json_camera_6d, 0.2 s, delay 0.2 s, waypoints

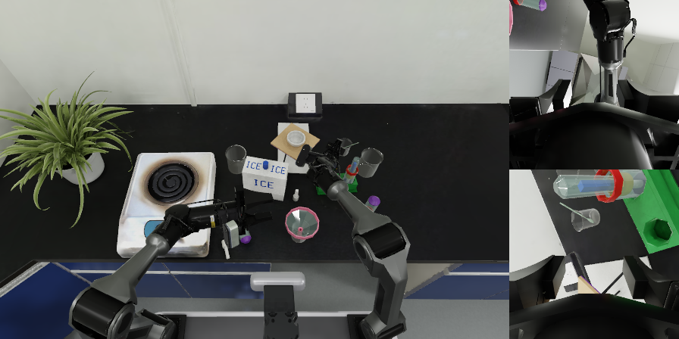R 260 -34 1032, 37 -18 91, -37 87 32, 62. L 33 97 774, 98 -13 14, -1 -76 -64, 52. Camera 998, -2 -57 -82
{"right": {"position": [0.260, -0.034, 1.032], "rotation": [0.852, 0.457, -0.255, -0.370, 0.871, 0.324], "gripper": 0.062}, "left": {"position": [0.033, 0.097, 0.774], "rotation": [-0.189, -0.632, 0.752, -0.009, -0.765, -0.644], "gripper": 0.052}}

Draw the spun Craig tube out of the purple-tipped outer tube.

{"right": {"position": [0.313, 0.008, 1.049], "rotation": [0.743, -0.079, -0.665, 0.181, 0.980, 0.086], "gripper": 0.061}, "left": {"position": [0.033, 0.097, 0.774], "rotation": [-0.187, -0.637, 0.748, -0.007, -0.760, -0.650], "gripper": 0.053}}
